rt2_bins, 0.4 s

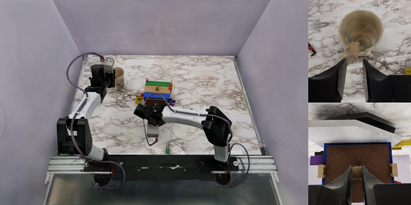R 282 26 98, 51 -4 -86, 7 100 0, 14. L 442 284 167, 87 -10 -48, -14 -99 -6, 27. Camera -162 46 951, 50 -1 -87, -1 -100 1

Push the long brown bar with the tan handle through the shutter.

0 128 128 130 128 127 127 255 129 127 127 119 123 127 168
